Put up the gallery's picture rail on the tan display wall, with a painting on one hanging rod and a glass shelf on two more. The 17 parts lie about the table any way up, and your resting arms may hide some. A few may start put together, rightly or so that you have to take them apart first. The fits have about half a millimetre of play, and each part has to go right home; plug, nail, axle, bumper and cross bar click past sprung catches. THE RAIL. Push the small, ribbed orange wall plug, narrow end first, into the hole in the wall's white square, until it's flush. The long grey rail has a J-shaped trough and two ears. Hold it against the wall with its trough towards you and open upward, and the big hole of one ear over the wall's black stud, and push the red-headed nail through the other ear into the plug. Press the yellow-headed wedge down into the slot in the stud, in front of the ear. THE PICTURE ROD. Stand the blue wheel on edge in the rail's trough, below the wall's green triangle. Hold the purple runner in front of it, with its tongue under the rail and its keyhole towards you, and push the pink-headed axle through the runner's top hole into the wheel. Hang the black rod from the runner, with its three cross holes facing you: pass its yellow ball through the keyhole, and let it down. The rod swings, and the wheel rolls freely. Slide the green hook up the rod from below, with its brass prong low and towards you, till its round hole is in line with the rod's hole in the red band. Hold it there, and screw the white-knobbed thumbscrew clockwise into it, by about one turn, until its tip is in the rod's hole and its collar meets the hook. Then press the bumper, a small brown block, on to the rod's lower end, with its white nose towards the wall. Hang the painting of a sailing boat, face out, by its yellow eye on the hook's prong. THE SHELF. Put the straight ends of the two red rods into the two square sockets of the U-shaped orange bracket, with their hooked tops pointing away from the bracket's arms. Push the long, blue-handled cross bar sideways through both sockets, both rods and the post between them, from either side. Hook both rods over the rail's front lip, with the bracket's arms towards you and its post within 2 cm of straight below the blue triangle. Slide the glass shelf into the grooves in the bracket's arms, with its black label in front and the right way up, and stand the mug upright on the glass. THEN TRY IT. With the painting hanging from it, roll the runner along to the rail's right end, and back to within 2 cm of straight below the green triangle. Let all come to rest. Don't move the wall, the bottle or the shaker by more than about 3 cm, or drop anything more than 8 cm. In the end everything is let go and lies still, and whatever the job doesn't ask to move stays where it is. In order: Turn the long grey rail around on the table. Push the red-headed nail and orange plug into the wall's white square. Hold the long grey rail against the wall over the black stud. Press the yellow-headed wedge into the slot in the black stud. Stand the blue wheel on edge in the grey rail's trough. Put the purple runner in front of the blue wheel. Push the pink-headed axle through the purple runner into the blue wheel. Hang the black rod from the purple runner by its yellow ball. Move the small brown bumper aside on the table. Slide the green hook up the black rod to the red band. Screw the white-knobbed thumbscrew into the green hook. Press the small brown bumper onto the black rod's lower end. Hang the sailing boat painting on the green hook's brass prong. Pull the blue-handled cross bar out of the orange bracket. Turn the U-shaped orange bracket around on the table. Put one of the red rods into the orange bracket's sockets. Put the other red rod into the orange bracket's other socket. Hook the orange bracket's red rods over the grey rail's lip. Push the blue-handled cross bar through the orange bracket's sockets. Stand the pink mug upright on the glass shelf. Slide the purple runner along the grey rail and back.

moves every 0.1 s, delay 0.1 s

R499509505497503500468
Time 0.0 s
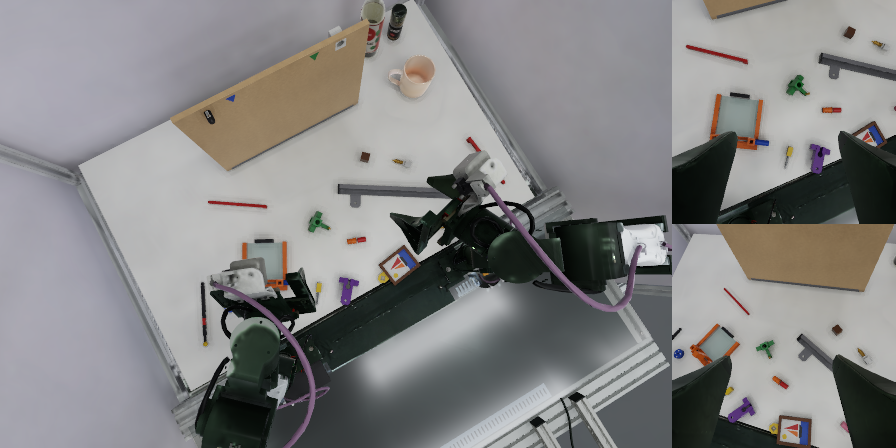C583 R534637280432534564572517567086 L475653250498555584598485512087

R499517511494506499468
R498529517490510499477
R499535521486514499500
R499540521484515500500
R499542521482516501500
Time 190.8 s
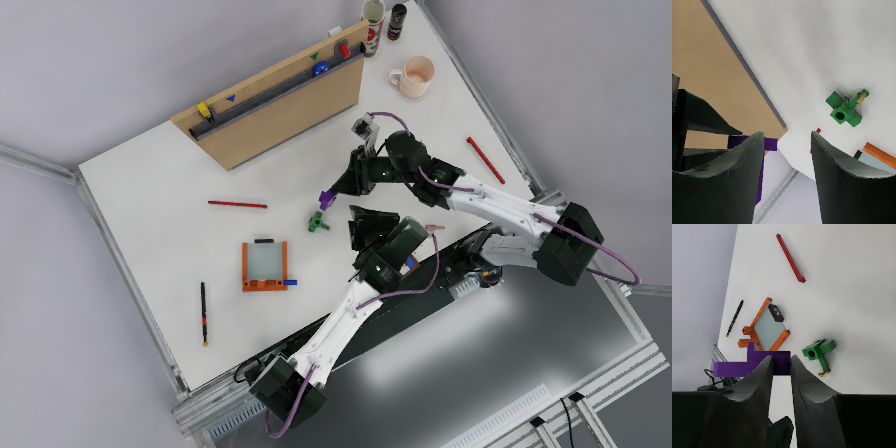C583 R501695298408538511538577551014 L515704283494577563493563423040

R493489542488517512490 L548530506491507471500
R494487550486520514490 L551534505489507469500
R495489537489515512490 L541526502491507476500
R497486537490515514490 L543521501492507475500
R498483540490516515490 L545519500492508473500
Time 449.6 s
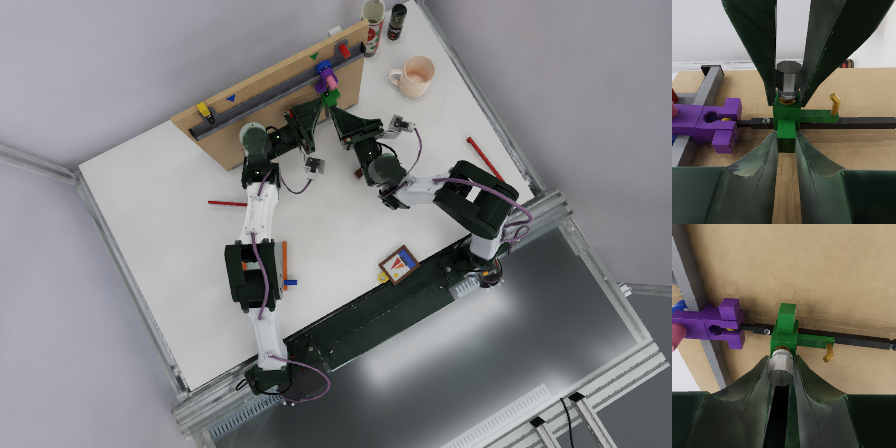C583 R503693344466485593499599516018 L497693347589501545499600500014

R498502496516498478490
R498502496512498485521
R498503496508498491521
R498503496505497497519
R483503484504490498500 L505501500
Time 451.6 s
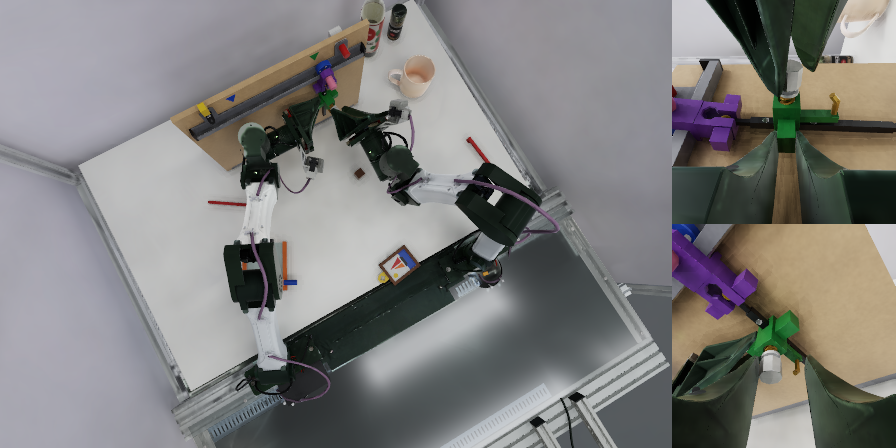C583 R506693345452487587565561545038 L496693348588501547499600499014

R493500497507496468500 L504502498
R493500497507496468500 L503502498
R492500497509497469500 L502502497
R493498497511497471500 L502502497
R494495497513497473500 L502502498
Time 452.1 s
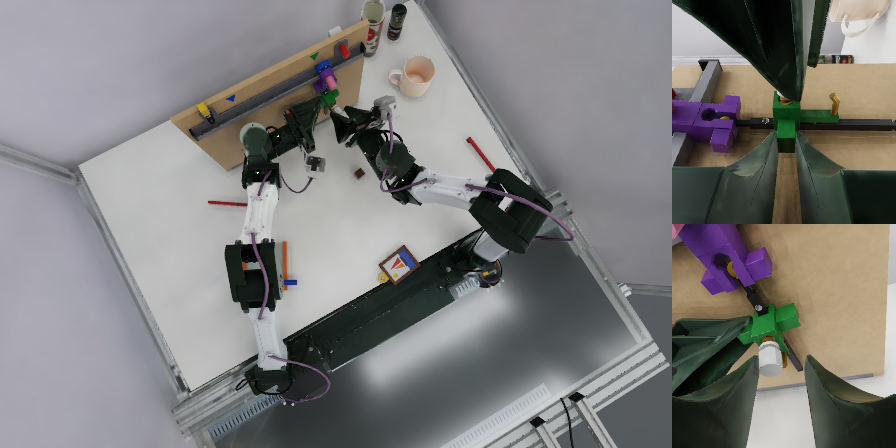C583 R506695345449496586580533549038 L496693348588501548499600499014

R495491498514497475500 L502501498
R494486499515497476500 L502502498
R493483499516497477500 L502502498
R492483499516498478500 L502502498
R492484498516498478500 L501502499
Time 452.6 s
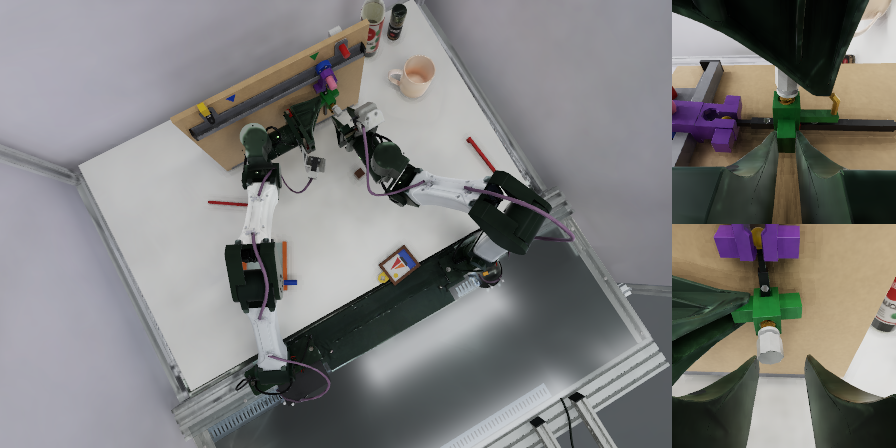C583 R506697344448500586585495552038 L496692348588501548499600500014

R492485499516498478500 L501502499
R492487500516498477500 L501502499
R493489501512497483500 L501502499
R493491501507497489500 L501502499
R492492501504497495500 L501502499
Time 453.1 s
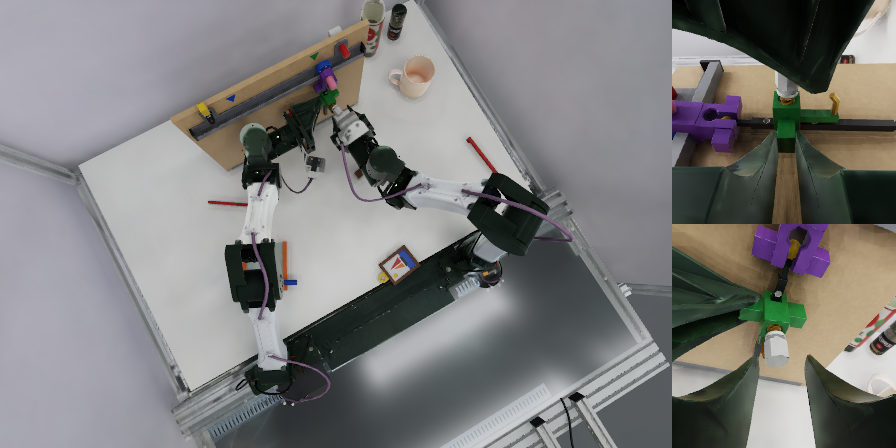C583 R506695344448499586581467548038 L496692348588501547499600500014

R492492500502497498500 L501502499
R491492500501496500500 L501502500
R490491500500496501500 L500502500
R491492499500496501500
R493495499500497501500
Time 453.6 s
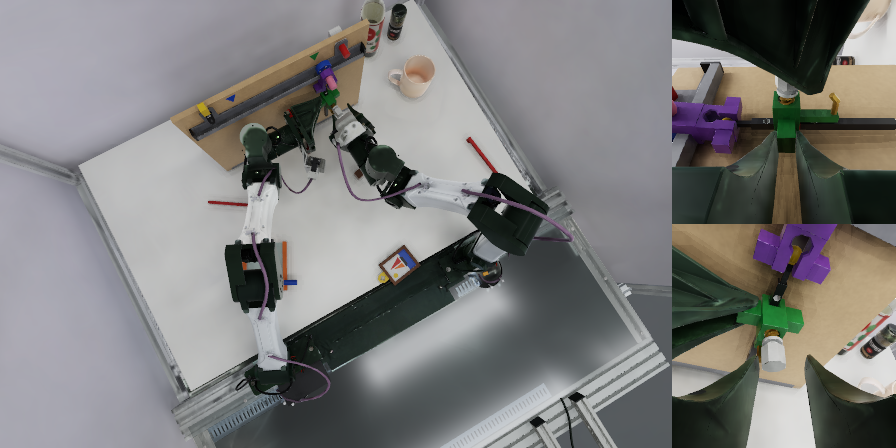C583 R506693344449498586580464547038 L496692348588501547499600500014

R496499498
R497500498
R498500499
hold
hold
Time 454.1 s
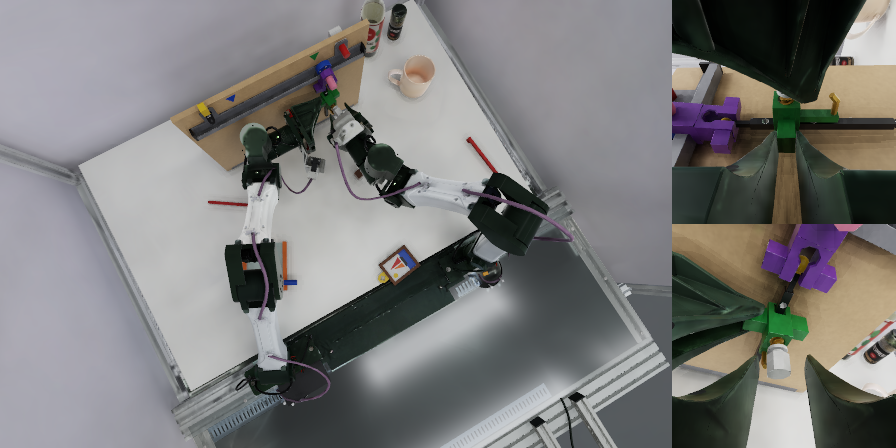C583 R504693344447498584579464549038 L496693348588501547499600500014

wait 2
R500499500
R499500499
R499500499500500501462
R499500499500500501462
R500500500500500501476
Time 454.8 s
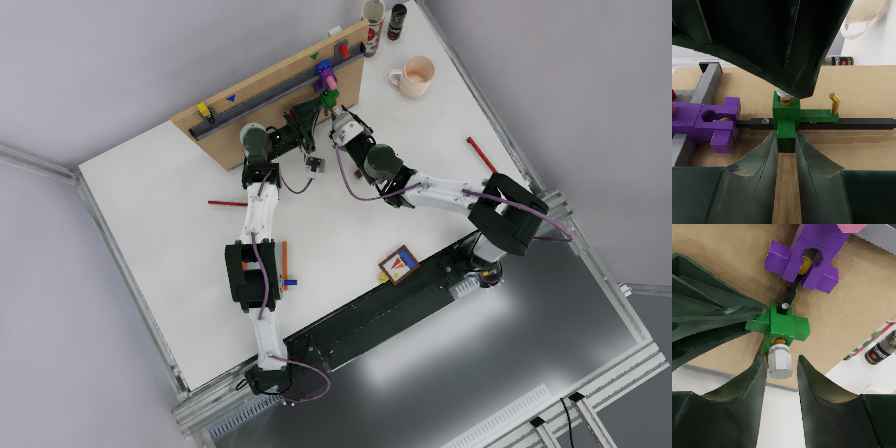C583 R504693344446498584579464550018 L496693348588501547499600499014

R500500500500501501483
R500500500500501501483
R500500500500501501483
R501500501495500507490
R501501502491500514490 L500501500
R501502502487500520490
R502503503484500523490
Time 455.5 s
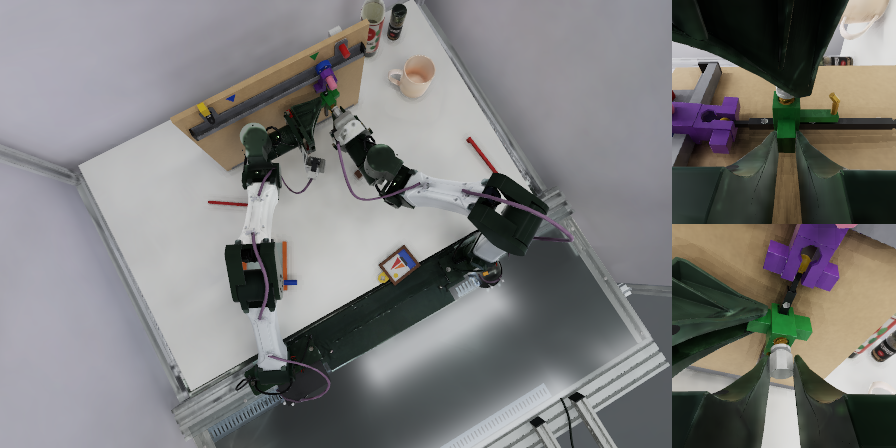C583 R504693344446498584581471551018 L496693348588501547499600499014

R501502502483500524490
R501502501482499524490
R502502501482499525490
R504502501481499525490
R505502501481500525490
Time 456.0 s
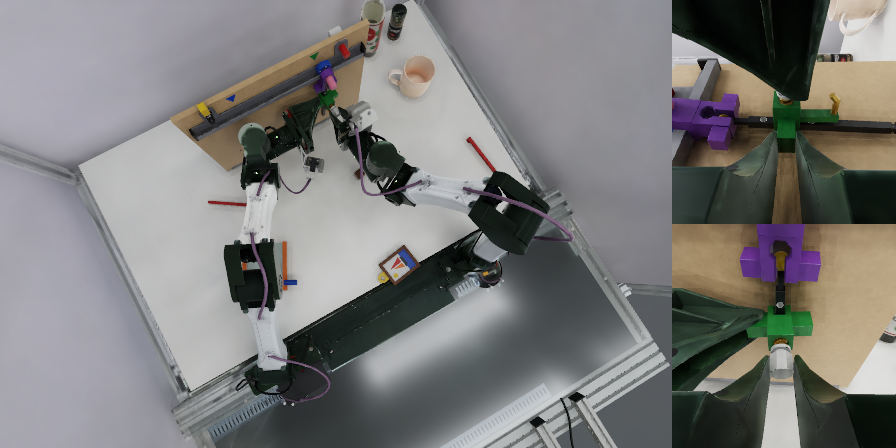C583 R502694344447498585585503553018 L495693348588501547499600500014

R506502501480500525490 L502500500
R506502501485499518490 L502500499
R506502501490499511490 L502500499
R506502500494499505490 L502500499
R507502500496499502490 L502500499
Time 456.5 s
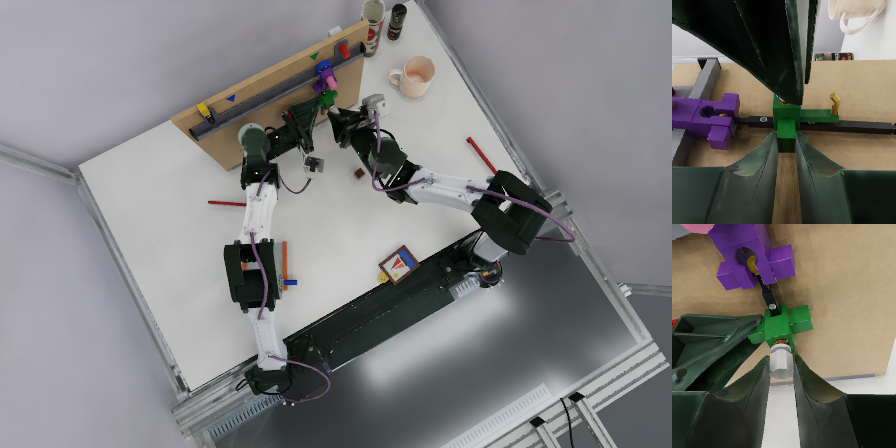C583 R502694344448500585581530550018 L495693348588501548499600500014

R507502501 L502500499
R507502501
R506502501
R505502500
R505502501
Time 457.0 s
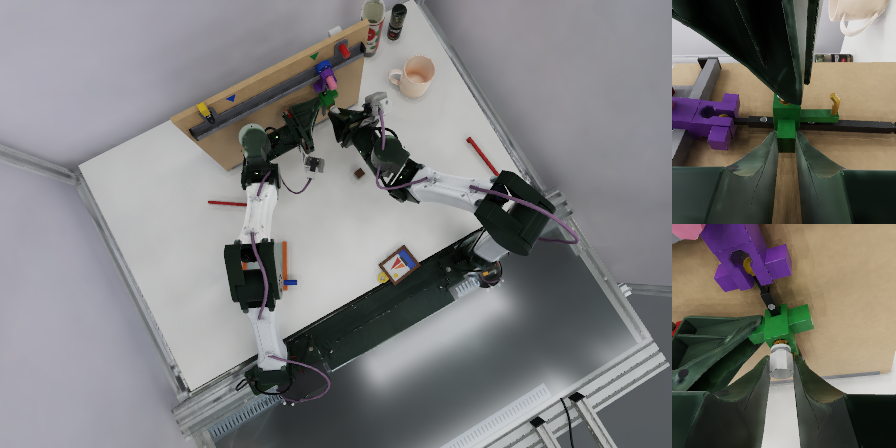C583 R502694344446501584579534551018 L495693348588501547500600499014

R504502501
R503502501
R502502501
R502502501
R502502500
R502502500
R501502500
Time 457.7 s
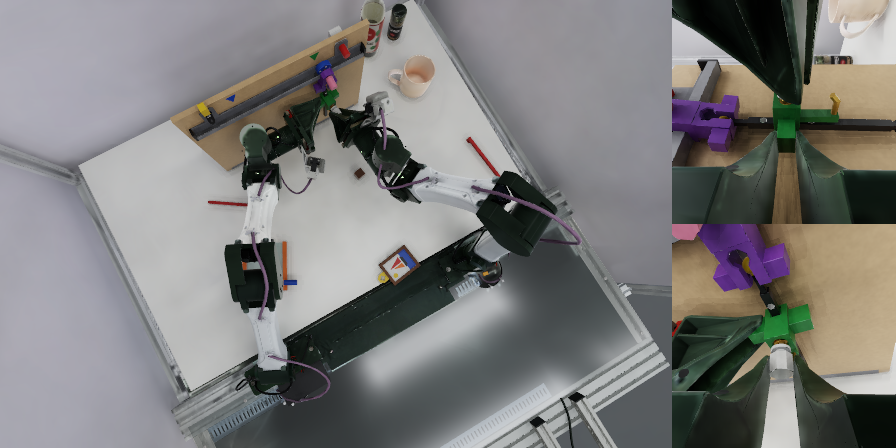C583 R503694344446501584579534551018 L496693348588501547500600499014

R501502501
R501502501 L498500501
hold
R501502501
hold
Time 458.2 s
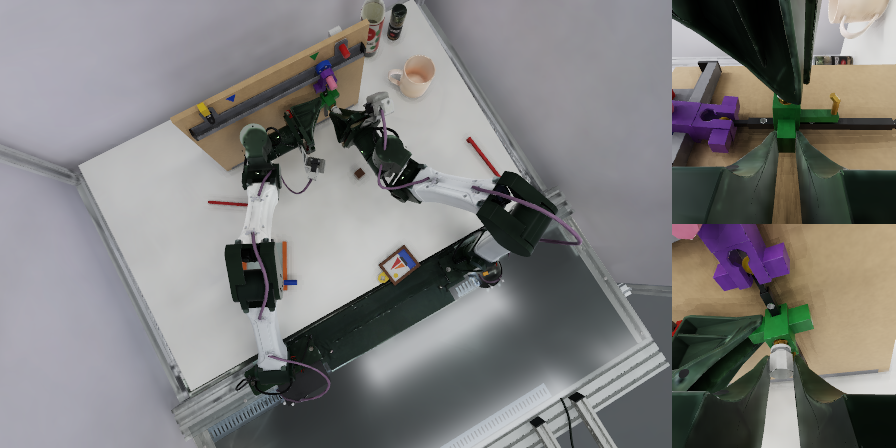C583 R503694344446501584579534551018 L496693348588501547499600499014

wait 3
R501501501496501506490
R501501501492501512490
R501501501487501519490
R501501502485501523490
R501500502483500525490 L500497501
R501500502482500526490 L500497500
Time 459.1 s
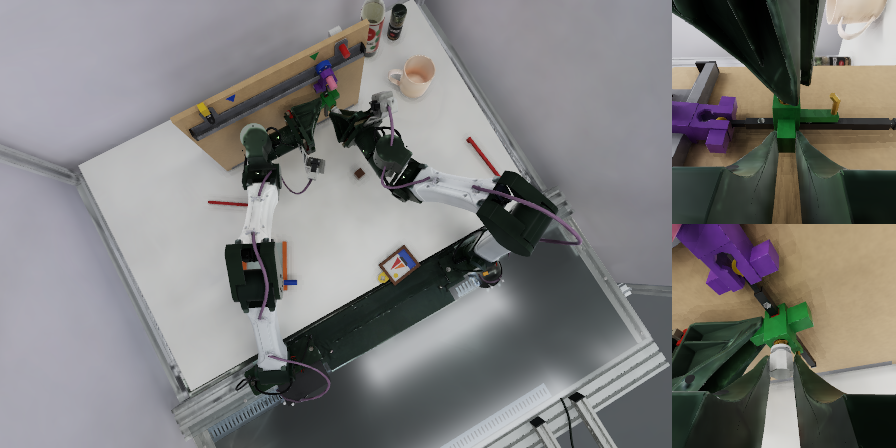C583 R503694344446502584573551546018 L496694348588501547499600499014

R501501502482500527490 L500497501
R501501502482500527490 L500497500
R501501502482501527490 L500497500
R501501502482501527490 L500498500
R501501503482501527490 L500498500
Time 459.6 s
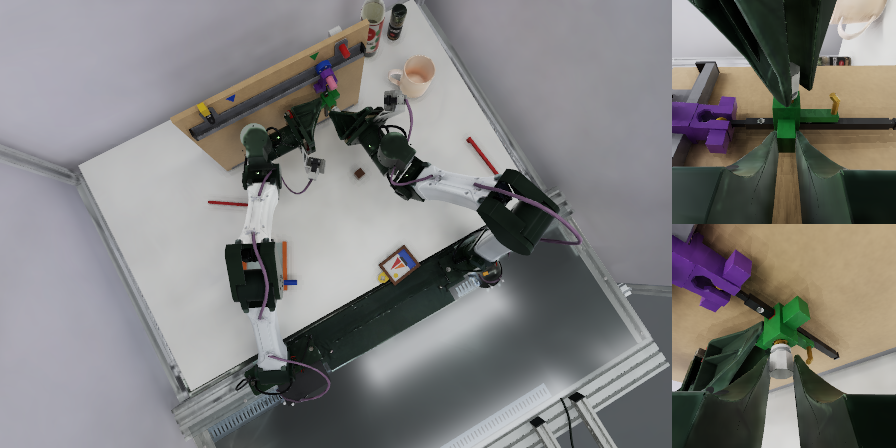C583 R503694344446503584557575534018 L496694348588501547499600499014

R500502503482500527490 L500497500
R500502503482500527490 L499498500
R500502503481501528490 L499498501
R500502503486501522490 L499498501
R499503503491501515490 L498498501
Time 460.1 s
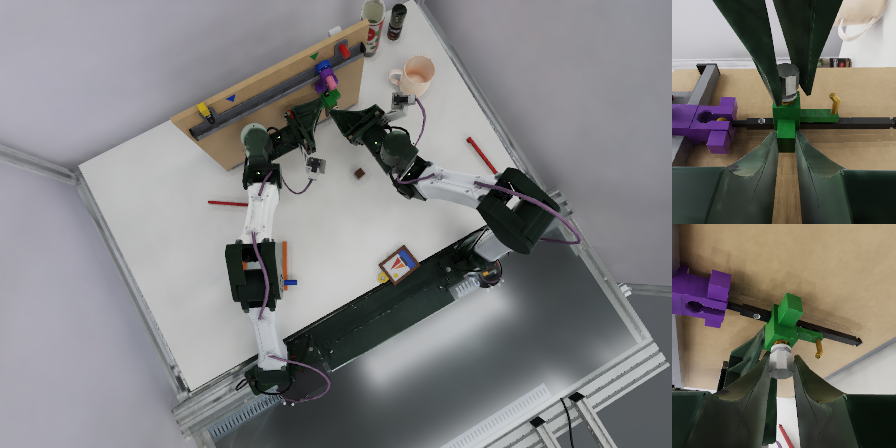C583 R503694343446505584532593516018 L497694347589501546499600499014

R499503503495500509490 L498499501
R499503503497500506490 L498498501
R499503503497500505490 L498499501
R499503503498500504490 L498499501
R500503503498500503490 L499499501
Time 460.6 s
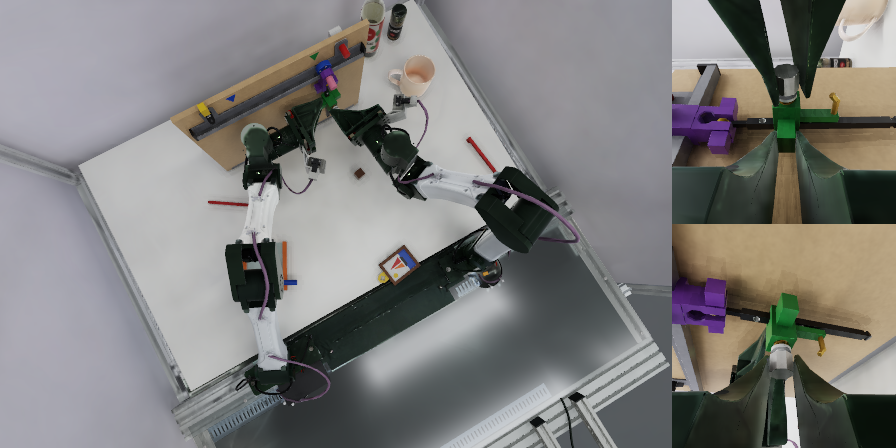C583 R503694344446504584526596512018 L497693348588501547499600499014

R500503502
R500502501
R501503501
R501503501
R501502501
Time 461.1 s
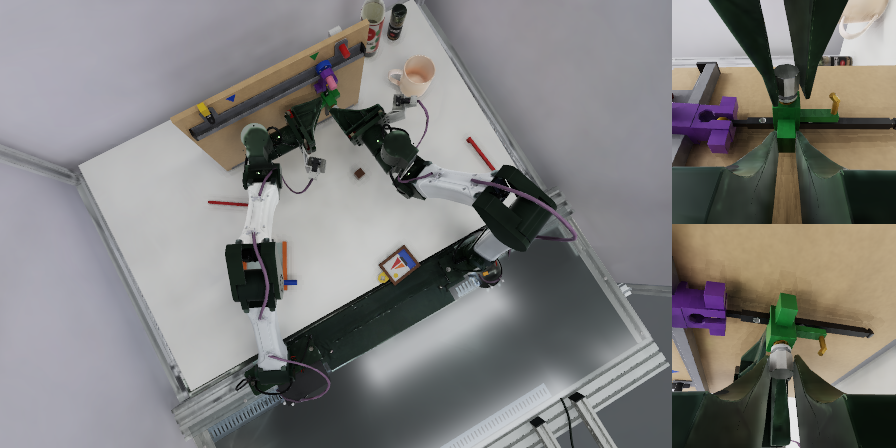C583 R503694344445504584524597511018 L497693348588501547499600499014

R500503501
R500502501
R500502501
R500502501
R500502501
R500502501
R500503500496502505490
R500503499492504511490
R500503499488505517490
R500503498485507521490
R500504498484508523490
R500505497484509524490
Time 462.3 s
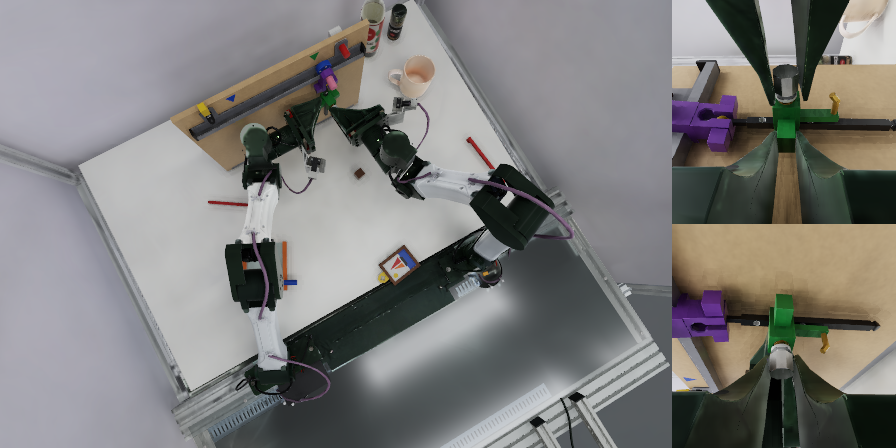C583 R502693344447504585508600500018 L496693348588501547499600499014

R500505496484509525490
R500505496484508525490 L502499499
R501505496484506525490 L502499499
R500505496485504525490 L502499499
R500505496489502519521 L502499499
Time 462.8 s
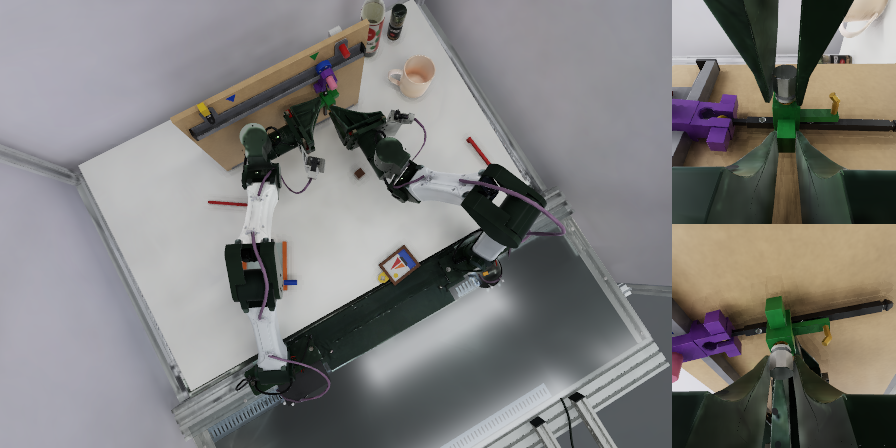C583 R502693344453505588479596484017 L496693348588501547500600499014

R500505496493502512521 L502499499
R500504495495501506520 L502500499
R497495493498499506500
R496493491500497505500
R495493491500497504500 L499501502
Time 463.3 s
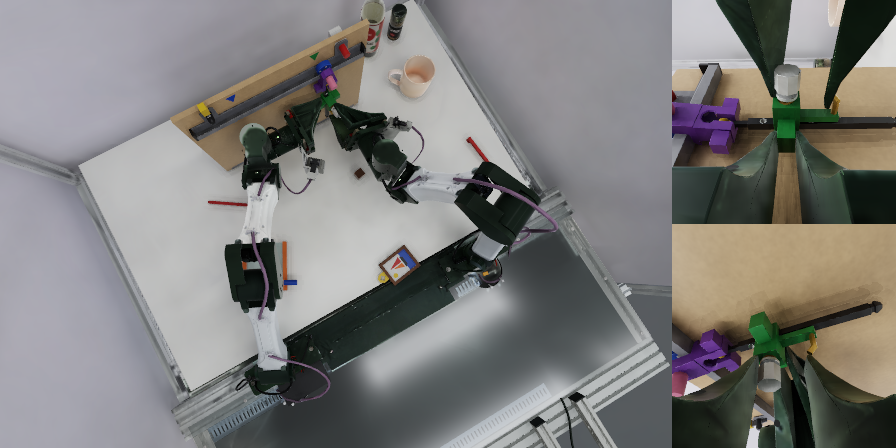C583 R504697345456508589471593478038 L496693347589501546499600500014

R496493492501497504500 L498501502
R497492494505497496500 L498501502
R497492495510497488500 L498500502
R497492496515497481500 L499501501
R497492496517496476500 L499500501
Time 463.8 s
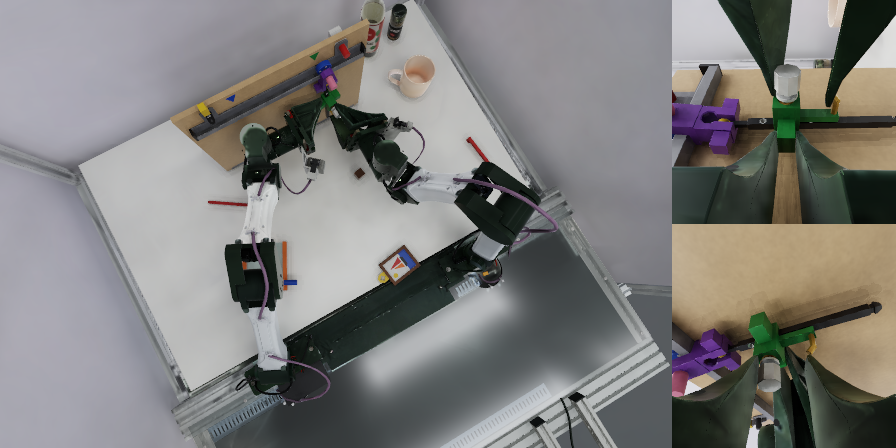C583 R504697345457507590476595481038 L497693347589501545499600499014

R497492496519496473500
R497492496519495472500
R497492496519495471500
R497492496519495470500
R496492496519494470500
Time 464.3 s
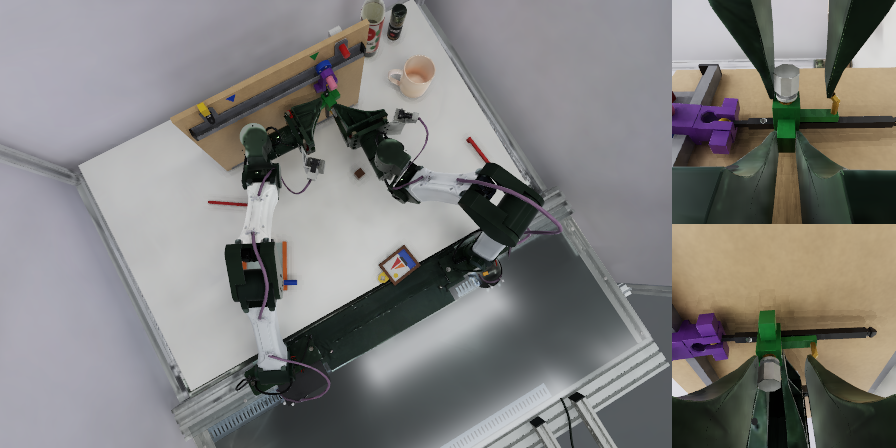C583 R505696346457503590504600499038 L496693347589501546499600499014

R495493497519494470500
R495493497519494469500
R494493497519494469500
R493492497518493469500
R493492498518494469500
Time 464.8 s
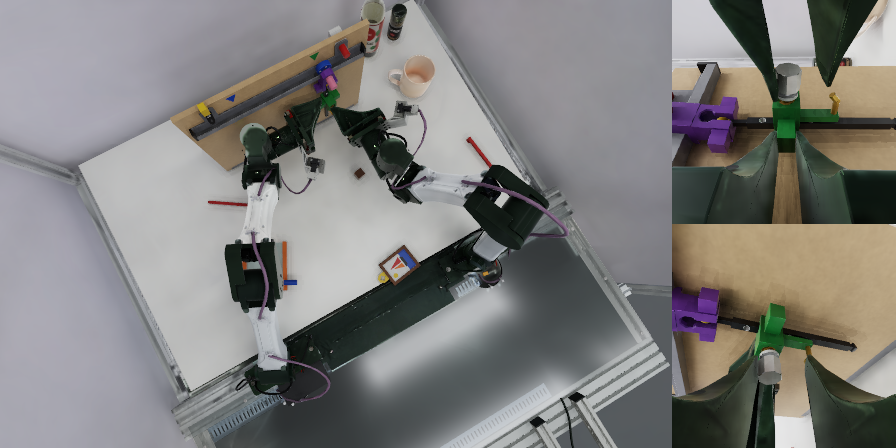C583 R505696345455501589535592517038 L496693348589501546499600499014

R493492498518494469500
R493493498518495469500
R494493498518496468500
R493494498517497468500
R493494498517497468500
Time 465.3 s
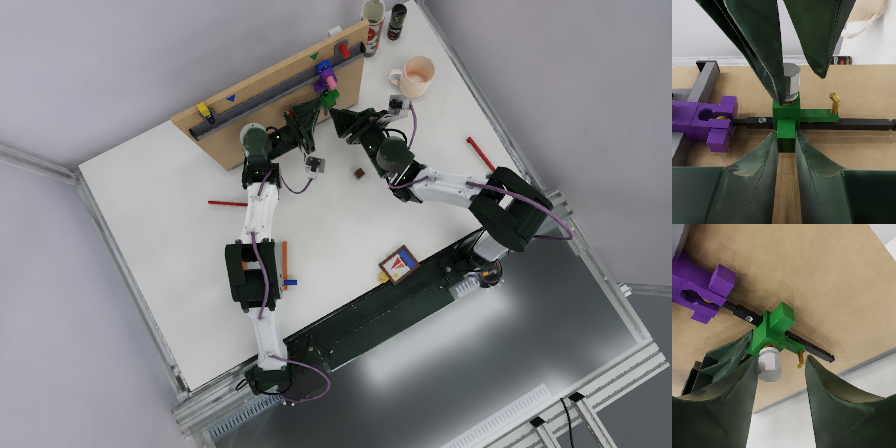C583 R505695345452500588561572533038 L496693348588501547499600499014

R494492498517498469500
R495490499518498470500
R496487500519498471500
R496482501520499472500
R495478502520499474500
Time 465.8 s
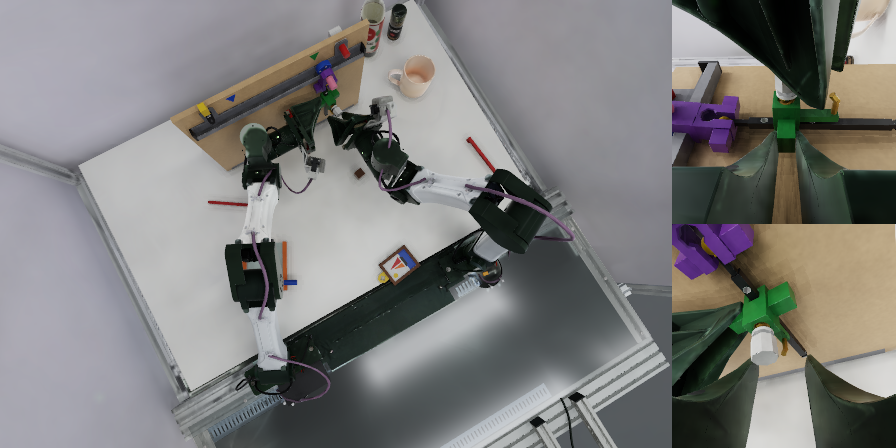C583 R505700344450506587581539544038 L496693348588501547499600500014

R493476501521499475500
R493476501521499475500
R494477502521499475500
R494478502520499475500
R494480503520499475500
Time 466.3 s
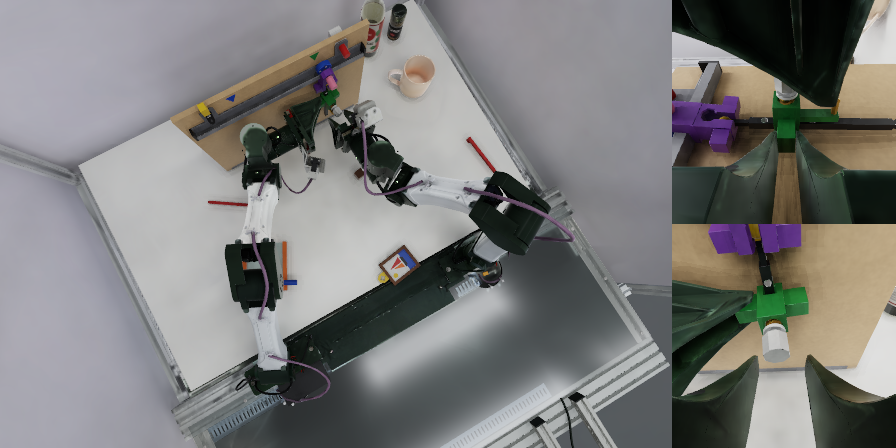C583 R504698344450505587587507550038 L496693348588501547499600500014

R493482502520499474500
R493484502520499474500
R492486502519499474500
R493487502515499481500
R493485503511499489500
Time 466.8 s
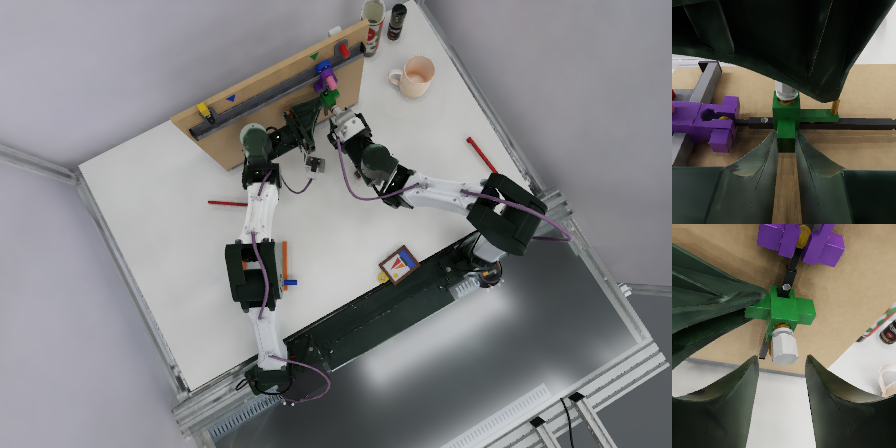C583 R504697343450505586582471549038 L496693348588501547499600500014

R493484503507499496500
R492484503505500499500
R492484502505500501500
R492484502504499501500
R493487501503499501500
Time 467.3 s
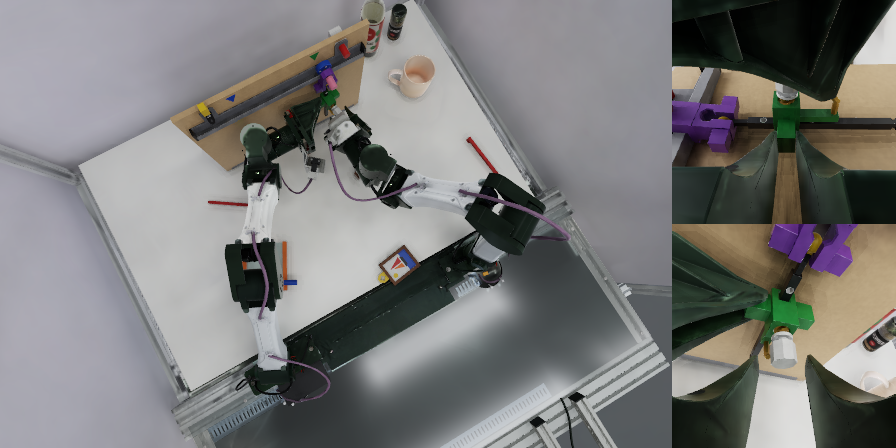C583 R504696344450504587579462547038 L496693348588501547499600500014

R495491500
R496495500
R498499499
hold
hold
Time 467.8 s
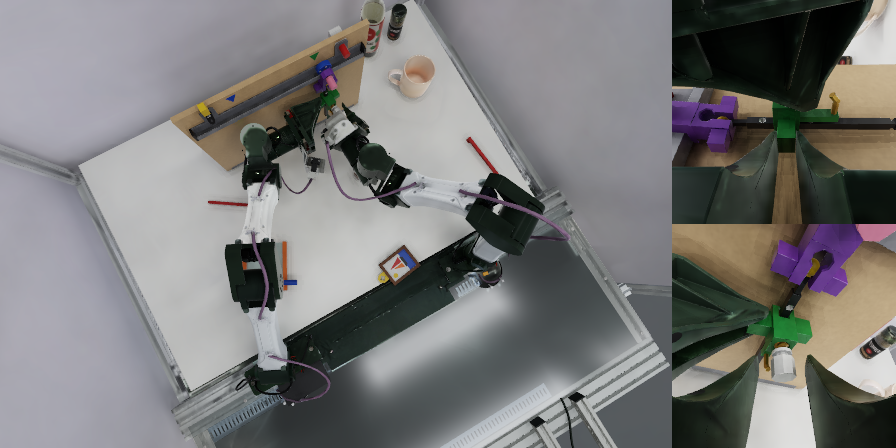C583 R503694344450502587579461547038 L496693348588501547499600499014

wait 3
R500500500
R500499500
R500499500500500501462
R501499500500500501462
R501499500500500501476
R501499500500500501482
R501500500500500501482
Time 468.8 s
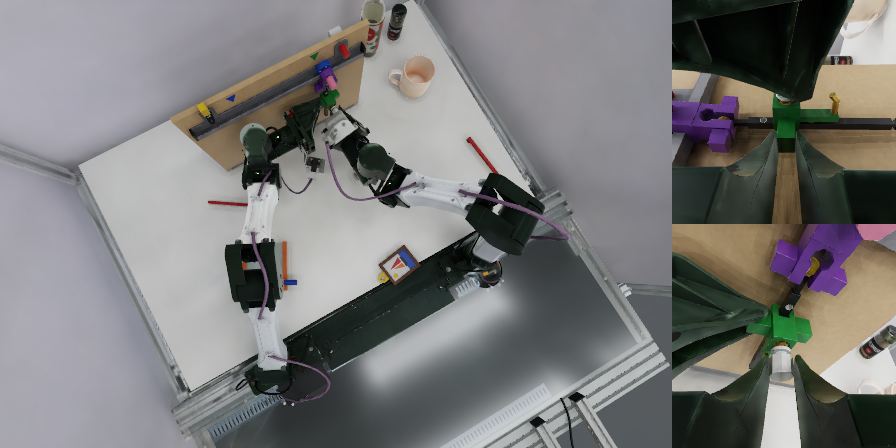C583 R503694344450502587580461546019 L496693348588501547499600499014

R501500500500500501482
R501500501496500508490 L499500500
R501500501491500515490 L497499500
R501501502487500521490 L498499500
R500501500484499524490
R501501500482499526490
R502501501481500527490
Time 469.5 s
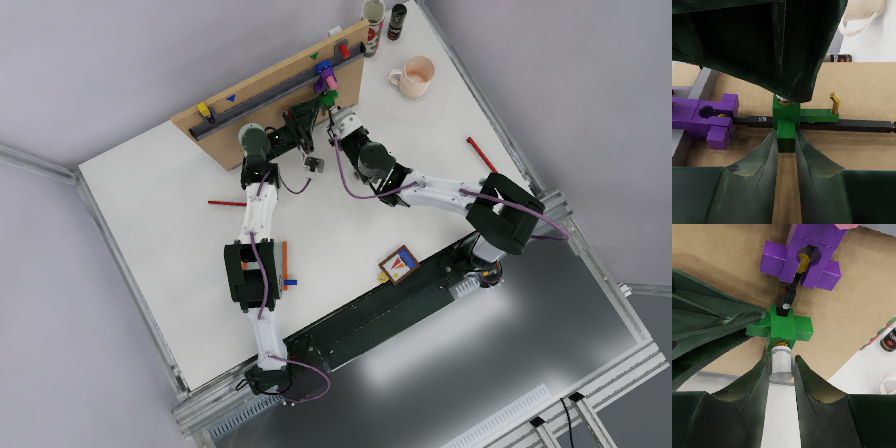C583 R502694344450502587585479549019 L495693348588501547499600499014

R503501500480500527490
R504501500480499527490
R504501500480499527490
R504501500480498526490
R504501500480499526490
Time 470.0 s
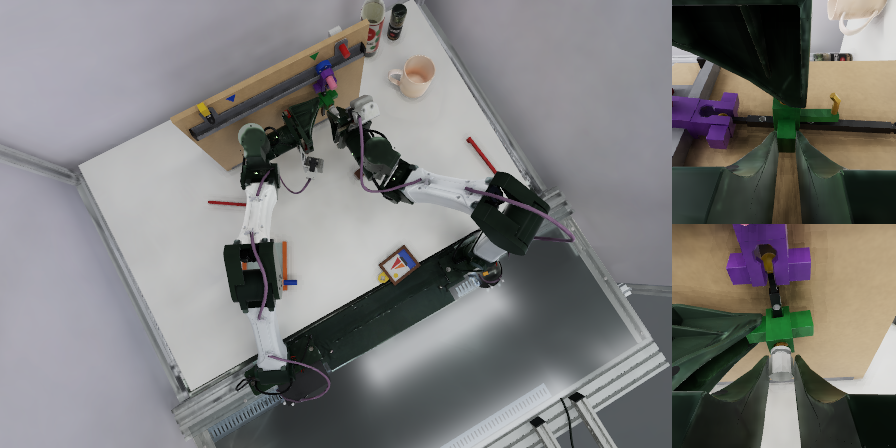C583 R501694345450503586586516549019 L495693348588501547499600499014

R504501500480499526490
R504501500480500527490
R504502500480500527490
R504502501480499527490
R505502501480499526490
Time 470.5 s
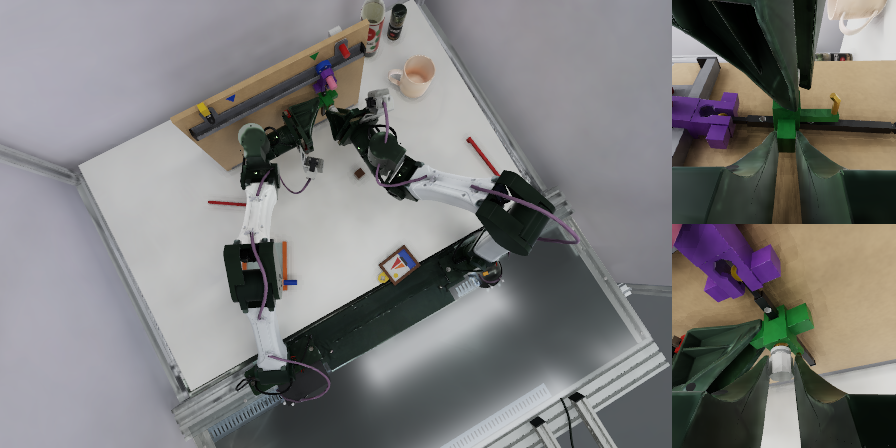C583 R501694344448505585573554541019 L495693348588501548499600499014

R505502501480499526490
R505502500480499526490
R505502501480500526490
R505503501480500526490
R504503501481501526490
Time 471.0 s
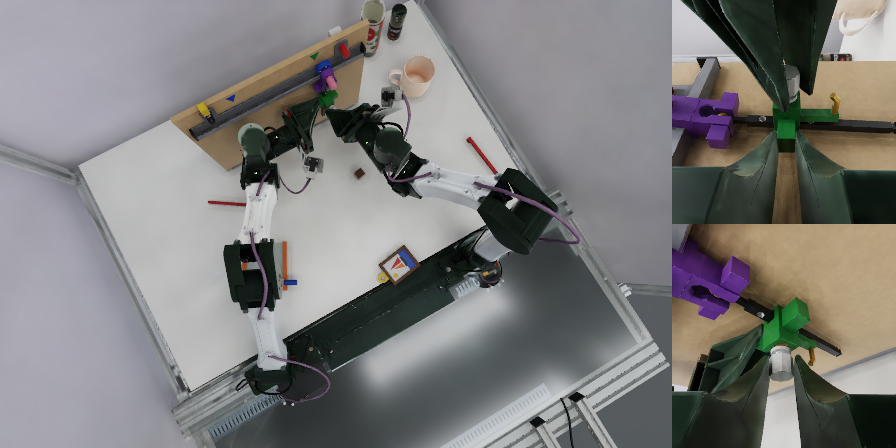C583 R501694344445507584552581528019 L495693348588501547499600499014

R504503501481501526490
R504503501481501526490
R504503502481500526490
R504504502481500526490
R504504502482500526490
